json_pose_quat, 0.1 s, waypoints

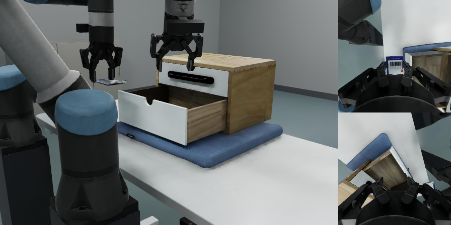R 331 -134 257, 15 29 -95, -87 49 1, 75. L 232 96 213, -1 6 -100, 100 -2 -1, 52. Camera -290 -840 396, 62 73 -28, 76 -65 0
{"right": {"position": [0.331, -0.134, 0.257], "rotation": [0.140, -0.498, 0.851, 0.086], "gripper": 0.075}, "left": {"position": [0.232, 0.096, 0.213], "rotation": [0.024, -0.712, -0.701, -0.019], "gripper": 0.052}}

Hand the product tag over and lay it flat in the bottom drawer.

{"right": {"position": [0.331, -0.135, 0.257], "rotation": [0.142, -0.499, 0.851, 0.081]}, "left": {"position": [0.287, 0.040, 0.218], "rotation": [0.020, -0.779, -0.626, -0.022], "gripper": 0.043}}
